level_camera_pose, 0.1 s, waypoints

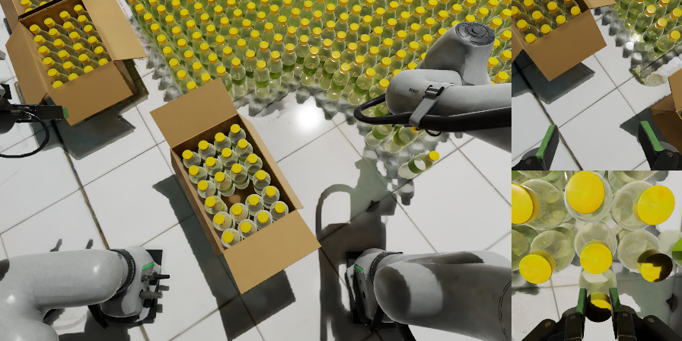R 389 765 387, 0 100 0, 48 0 -88, 30. L -488 527 295, 0 88 48, 100 0 0, 91. Camera 929, -4 96 28, 100 4 0
R597691347500600500548500412030 L378632324500588548600500500091

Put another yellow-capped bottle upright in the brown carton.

R596691346500600500548500412000
